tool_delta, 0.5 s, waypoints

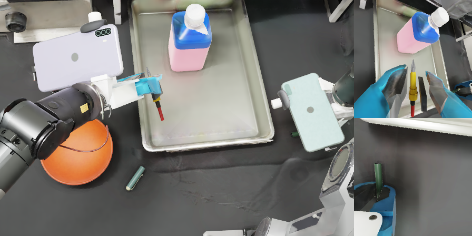R 403 855 309, 1 100 1, -22 -1 97, 11. L 13 685 334, 46 66 59, 83 -56 -2, 6. Camera 866, 9 93 36, 100 -9 0

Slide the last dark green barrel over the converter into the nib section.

R505499502501501501489 L498498503500500500494
